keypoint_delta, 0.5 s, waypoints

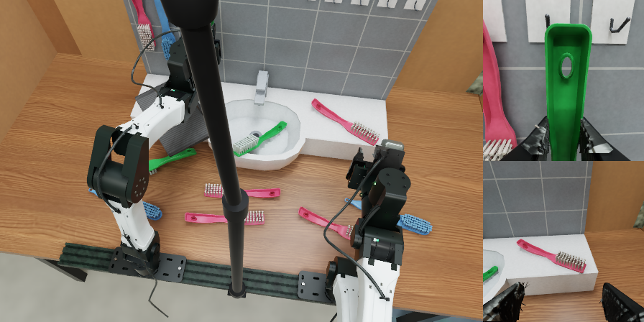R 302 695 428, 23 25 94, 97 1 -24, 57. L -89 613 772, 23 -10 97, 97 1 -23, 26. Camera 981, 0 86 51, 100 0 0

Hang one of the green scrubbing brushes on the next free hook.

R500500500504500499495500501 L491476503484483502492484496
